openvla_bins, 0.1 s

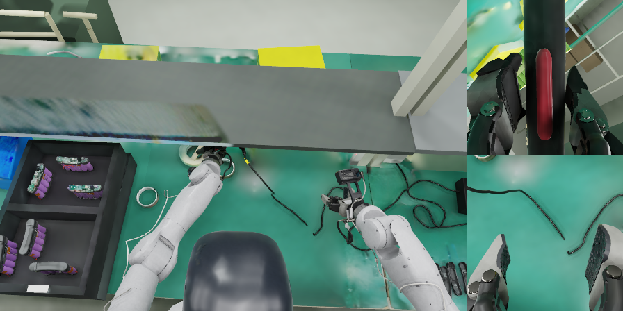R 321 129 1091, -28 -27 92, 96 -12 26, 71. L -73 -34 1376, 8 -48 87, -65 -69 -32, 35. Camera 1376, 0 -47 -88

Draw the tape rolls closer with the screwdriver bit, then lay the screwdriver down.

128 128 128 128 128 128 153 125 136 123 128 128 128 0
